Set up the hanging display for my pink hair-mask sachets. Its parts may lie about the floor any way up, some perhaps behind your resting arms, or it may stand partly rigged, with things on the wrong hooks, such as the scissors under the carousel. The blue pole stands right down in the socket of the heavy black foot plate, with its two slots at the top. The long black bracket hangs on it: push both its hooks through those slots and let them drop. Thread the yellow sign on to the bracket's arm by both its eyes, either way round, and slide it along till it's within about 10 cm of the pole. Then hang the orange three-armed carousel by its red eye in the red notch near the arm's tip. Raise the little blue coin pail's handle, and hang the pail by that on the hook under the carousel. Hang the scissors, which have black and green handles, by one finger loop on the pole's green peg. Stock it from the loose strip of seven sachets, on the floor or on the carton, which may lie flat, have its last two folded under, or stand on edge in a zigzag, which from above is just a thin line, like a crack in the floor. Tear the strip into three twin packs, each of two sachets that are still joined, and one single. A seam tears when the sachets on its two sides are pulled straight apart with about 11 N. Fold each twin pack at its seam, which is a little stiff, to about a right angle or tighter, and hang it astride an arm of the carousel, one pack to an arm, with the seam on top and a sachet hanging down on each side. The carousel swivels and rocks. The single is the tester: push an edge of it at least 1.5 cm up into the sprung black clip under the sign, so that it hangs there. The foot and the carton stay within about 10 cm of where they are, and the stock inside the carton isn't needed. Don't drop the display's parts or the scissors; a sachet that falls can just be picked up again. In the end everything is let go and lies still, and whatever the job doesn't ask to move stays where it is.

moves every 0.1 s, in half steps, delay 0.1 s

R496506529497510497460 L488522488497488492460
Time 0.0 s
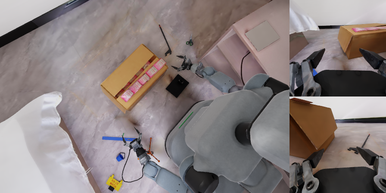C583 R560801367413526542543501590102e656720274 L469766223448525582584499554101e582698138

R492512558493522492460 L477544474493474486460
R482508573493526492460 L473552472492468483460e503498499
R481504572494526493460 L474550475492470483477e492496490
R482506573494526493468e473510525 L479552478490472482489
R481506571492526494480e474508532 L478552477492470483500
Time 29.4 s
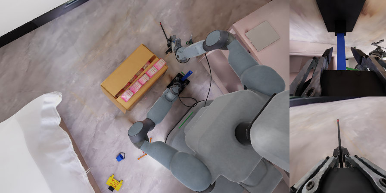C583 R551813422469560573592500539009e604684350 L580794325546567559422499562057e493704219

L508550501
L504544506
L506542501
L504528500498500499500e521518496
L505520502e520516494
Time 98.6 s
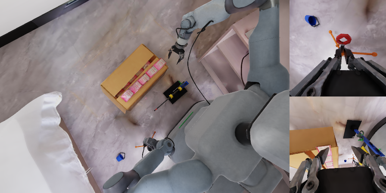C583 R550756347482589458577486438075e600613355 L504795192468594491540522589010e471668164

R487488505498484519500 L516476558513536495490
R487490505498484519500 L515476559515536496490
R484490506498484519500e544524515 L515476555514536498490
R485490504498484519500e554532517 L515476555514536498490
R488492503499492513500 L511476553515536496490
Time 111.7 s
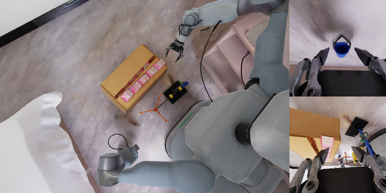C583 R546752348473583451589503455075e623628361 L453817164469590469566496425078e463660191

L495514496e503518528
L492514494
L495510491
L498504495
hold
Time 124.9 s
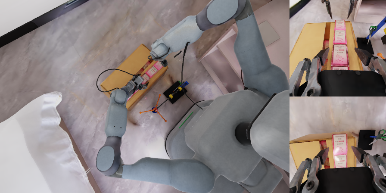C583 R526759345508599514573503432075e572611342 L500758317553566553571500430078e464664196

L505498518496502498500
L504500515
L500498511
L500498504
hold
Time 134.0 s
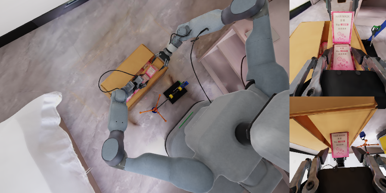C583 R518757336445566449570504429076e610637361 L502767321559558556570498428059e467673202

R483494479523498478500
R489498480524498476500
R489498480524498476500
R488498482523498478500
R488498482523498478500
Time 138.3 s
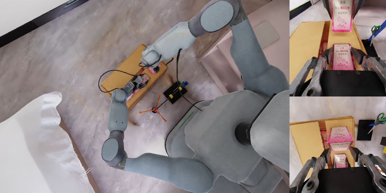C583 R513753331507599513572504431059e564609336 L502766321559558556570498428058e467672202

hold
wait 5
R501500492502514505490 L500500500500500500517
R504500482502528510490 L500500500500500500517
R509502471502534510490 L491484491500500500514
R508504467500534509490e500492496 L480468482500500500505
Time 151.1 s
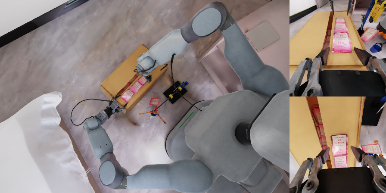C583 R497761316495600500573504432071e560620337 L463766280561552560571498430075e469673180

hold
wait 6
R500510500 L501504498
R497516501 L499504497
R498520499499500502500 L499506497
R497518501 L499506497
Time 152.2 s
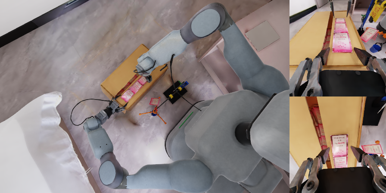C583 R497762316495600500573504432071e560621337 L463766280561552560571498429075e469673180

R502516501 L500506496
R501516503e508524512 L500506496
R499514502e509522515 L500506496
R500512500 L500506496
R500508500 L500506496
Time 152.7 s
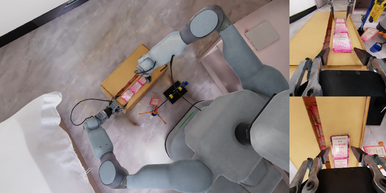C583 R497766316494600500574505432071e560625338 L463766280561552560571498429075e469673180

R501506503 L500506496
R502504501 L500506496
R502504501 L500506496
R502504501 L500506496
R502504501 L500506496
R502504501 L500506496
R502504501 L500506496
R502504501 L500506496
R502504501 L500506496
R502504501 L500506496
R502504501 L500506496
R502504501 L500506496
R502504501 L500506496
R502504501 L500506496497500501495
R502504501 L500506496497500501495
R502504501 L500506496498500499495
R502504501 L501506494498500499495
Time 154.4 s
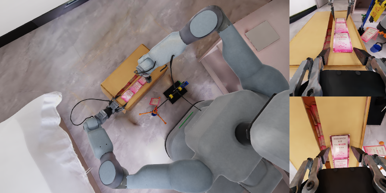C583 R497766315493600500573505432071e560626338 L463766280561552560571499429072e469673180

R502504501 L502506495498500499495
R502504501 L503506493498500499495
R502504501 L503506493498500499495
R502504501 L503508493498500499495
R502504501 L505508494498502499495
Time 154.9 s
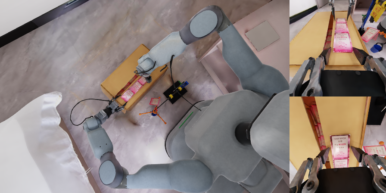C583 R497766315493600500573505432071e560626338 L462766280560552560571499430066e469673180

R502504501 L506508492498502499495
R502504501 L506508492497502501495
R502504501 L506508492497502501495
R502504501 L507508490496502498495
R502504501 L507508490496502498495
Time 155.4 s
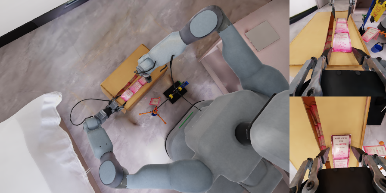C583 R497766315493600500573505432071e560626338 L462766281560552560571499430061e469673180

R502504501 L506508492498500499495
R502504501 L506508492498500499495
R502504501 L506508492498502499495
R502504501 L506508492498502499509
R502504501 L506508492
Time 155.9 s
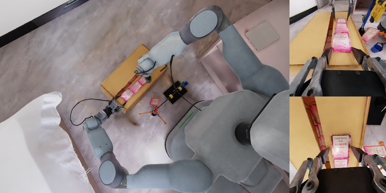C583 R497766315493600500573505432071e560626338 L462766280560552561571499430059e469673180

R502504501 L506508492
R502504501 L506508492
R502504501 L506508492
R502504501 L506508492
R502504501 L506508492
R502504501 L506508492
R502504501 L506508492
R502504501 L506508492
R502504501 L506508492
R502504501 L506508492
R502504501 L506508492
R502504501500502500460 L506508492
R501504503500506500460 L506508492
R504500495488504508460 L506508492
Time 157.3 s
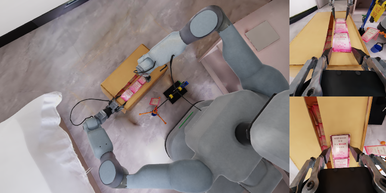C583 R496766316493600500573506431060e561626339 L462766280560552560571499430059e469674181

R506494492480500515460 L506508492
R503490488475500522460 L506508492
R499486487474500523460 L506508492
R496486485474500523490 L506508492
R492486483476500524490 L506508492
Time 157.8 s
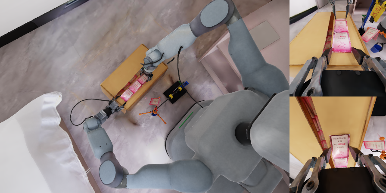C583 R496764315476596483571505430059e573628348 L462766280561552560571499430059e469674181

R488486482476500524490 L506508492
R488488484474500523490 L506508492
R485488480474498523490 L506508492
R486490483476500524490 L506508492
R486492483477500522490 L506508492
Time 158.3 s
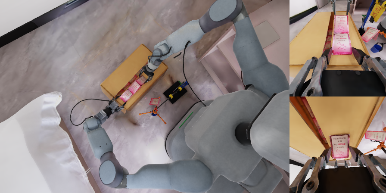C583 R493760312459584465571505430059e584633355 L462766280561552560571499430059e469674181

R488494484479500517490 L506508492
R489496486485500513490 L506508492
R490496489488500512490 L506508492
R492496490488500512490 L506508492
R492496490486500511490 L506508492
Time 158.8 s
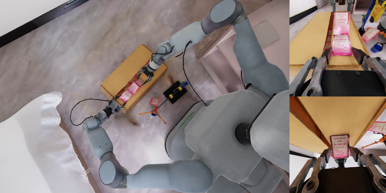C583 R489758308446569451570505429059e590642357 L462766280561552560571499430059e469674181

R490496489486498511490 L506508492
R494498493492500507490 L506508492
L506508492
L506508492
L506508492
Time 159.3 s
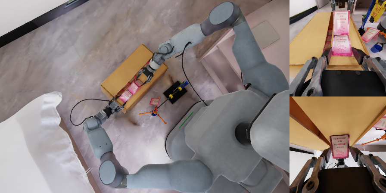C583 R488758307442562447570505429059e591647357 L462766280561552560571499430059e469674181

L506508492
L506508492
L506508492
L506508492
L506508492
L506508492
L506508492
L506508492
L506508492
L506508492
R495498496496498505490 L506508492
R493496492492498507490 L506508492
R493500492490500507490 L506508492
R493498492490500507490 L506508492
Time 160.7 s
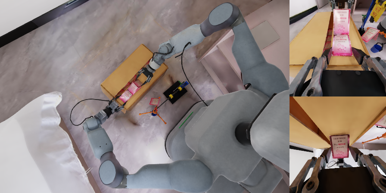C583 R487757306440557444570505429059e591648357 L462766280561552560571499430059e469674181

R497500497496500505490 L506508492
L506508492
L506508492
L506508492
L506508492
L506508492
L506508492
L506508492
L506508492
L506508492
L506508492
L506508492
L506508492
R500500500500500500518 L506508492
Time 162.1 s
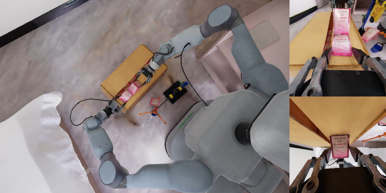C583 R486756305438554443570505429059e592651357 L462766280561552560571499430059e469674181

R500500500500500500518 L506508492
R500500500500500500516 L506508492
R498500499500500500506 L506508492
L506508492
L506508492
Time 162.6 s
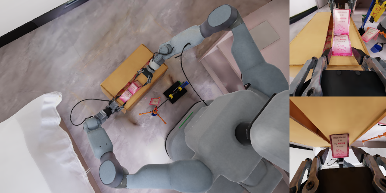C583 R487757305438554443570505429075e591650357 L462766280561552560571499430059e469674181

L506508492
R491502491509500489500 L506508492
R485502485521500479500 L506508492
R476490476525498478500 L506508492
R478492477525500478500 L506508492
R479496478526500477500 L506508492
R480496476524498476500 L506508492
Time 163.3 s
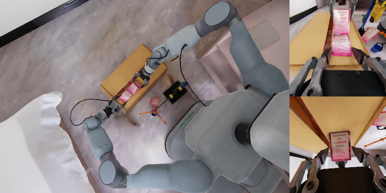C583 R483758302448572454570505429075e583642355 L462766280561552560571499430059e469674181

R477498479526498477500 L506508492
R475500482526500477500 L506508492
R474498484524500480500 L506508492
R476498489520500485500 L506508492
R481498494516500488500e466504474 L506508492
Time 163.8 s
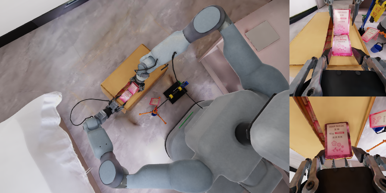C583 R479760296467590471571504430075e566633344 L462766280561552560571499430059e469674181

R485498500510500493500e486514492 L506508492
R486500492508500493500 L506508492
R491504491509500489500 L506508492
R486500487512500488500 L506508492
R484500497514502489500 L506508492
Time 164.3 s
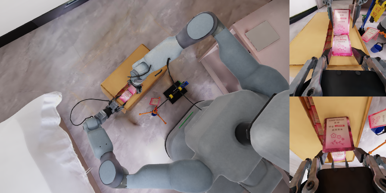C583 R476761293478596482572504431075e558634338 L462766280561552560571499430059e469674181

R487498499509500495500e481504483 L506508492
R492496503e498504499 L506508492
R498500504 L506508492
L506508492
L506508492
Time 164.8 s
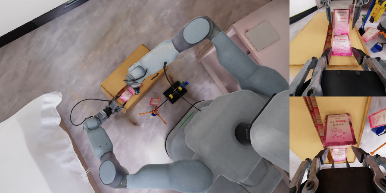C583 R475761292481597487572505431075e554634334 L462766280561552560571499430059e469674181

R498498504 L506508492
L506508492
L506508492
L506508492
L506508492
L506508492
L506508492
L506508492
R499500502500500500460 L506508492
R498502504500500500460 L506508492
R502496505500500500460 L506508492
R506490507500500500460 L506508492
R505478504497500501460 L506508492
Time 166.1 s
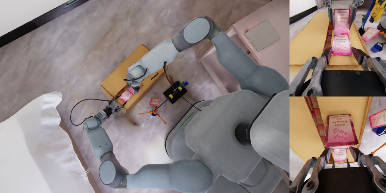C583 R474761293481597487572505431059e555634334 L462766280561552560571499430059e469674181

R502470501497500503460 L505508494
R495464496 L505508494
R493464492496500505490 L506508492
R488464488496500505490 L506508492
R486464487496500505490 L506508492
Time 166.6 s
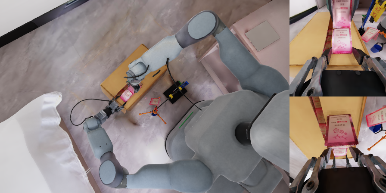C583 R475754293480597485572504431059e557630337 L462766280561552560571499430059e469674181

R481466483 L506508492
R481470483496500505490 L505508494
R488482488 L505508494
R494492495 L506508492
R496498498 L506508492
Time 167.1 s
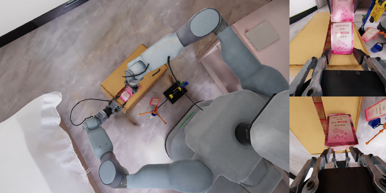C583 R472747290477596482572504430059e558627337 L462766280561552560571499430059e469674180

L506508492
L505508494
L505508494
L506508492
L506508492
L506508492
L505508494
L505508494
L506508492
L506508492
L506508492496500500490
R501500498 L505506494
R504496500 L506508492
R507494503 L506508492
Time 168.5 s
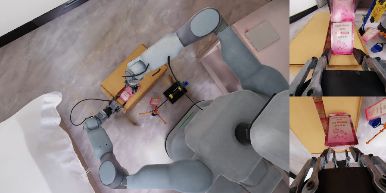C583 R471747290476595482572505430059e559627337 L462766280560552560572499430059e469673180

R510490507 L506508492
R513486510 L504508491
R515482515 L500508491
R516480518 L497508488
R513490510e505478498 L496508489e505510494
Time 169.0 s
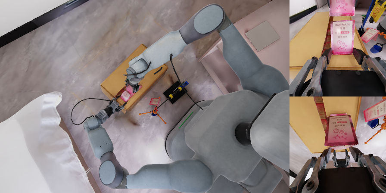C583 R473744291476595481572505430059e561625338 L464766281561552560571498430059e469673180

R517496501e502480496 L496508489e505512494
R518496504 L496508489
R518494504 L496508489
R517494506 L496508489
R517492506 L496508489
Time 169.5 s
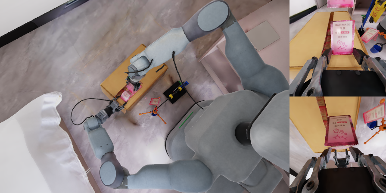C583 R475741294475595482571506430059e563621339 L464766281561552560571498429059e469675180

R515494505 L496508489
R513498501 L496508489
R512502499 L496508489
R512504499 L496508489
R512504499 L496508489
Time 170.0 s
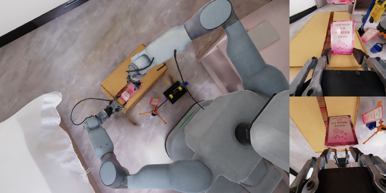C583 R476739295475595482571505430059e564619340 L464766281561552560571498429059e469675180

R507504499 L496508489
R504502500 L496508489
L496508489
L496508489
L496508489
L496508489
L496508489
L496508489
L496508489
R516498474 L496508489
R530498448498502499490 L496508489
R539494428496500498490 L496508489
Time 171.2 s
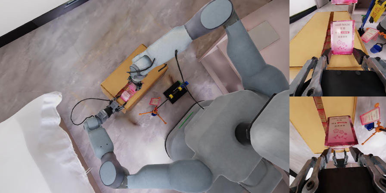C583 R479740292476595482571505430059e564619340 L464766281561552560571498429059e469675180

R538494429496500498490e492480488 L496508489
R538494429495500498490e490474482 L496508489
R538494434 L496508489
R538494434499500497490 L496508489
R541494428497500497490 L496508489
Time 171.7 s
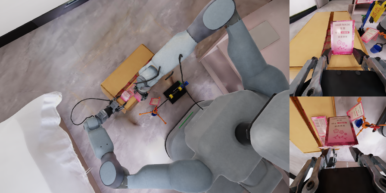C583 R488739276478595480570501428059e564616338 L464766281561552560571498429059e469675180

R537492427496500498490 L496508489
R540494430496500498490e484482477 L496508489
R543496429495500498490e481480474 L496508489
R540496435 L496508489
R543496438498500499490 L496508489
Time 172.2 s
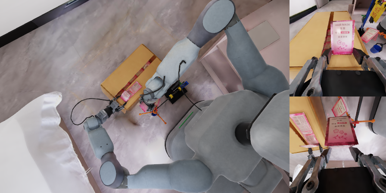C583 R498738260479595477568498427059e561614335 L464766281561552560571498429059e469675180

R547494434 L496508489
R550496437496500498490 L496508489
R554498439 L496508489
R557500442496500498490 L496508489
R561500442e487526499 L496508489
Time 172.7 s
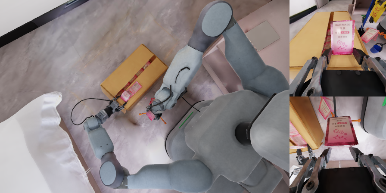C583 R509737246480595476567496426059e558614332 L464766281561552560571498429059e469675180

R560506444497500497490e486540502 L496508489
R562512440495500496490 L496508489
R558514445 L496508489
R545536459e482568501 L496508489
R532558473e487596509 L496508489
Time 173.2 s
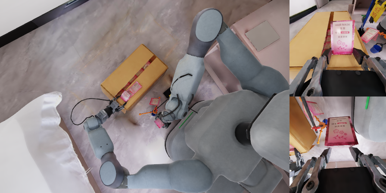C583 R522740234480595475567494426059e554622331 L464766281561552560571498429059e469675180

R526562477 L496508489
R510564492 L496508489
R498570499e506588511 L496508489
R497570503e516596518 L496508489
R499572502497504497490 L496508489
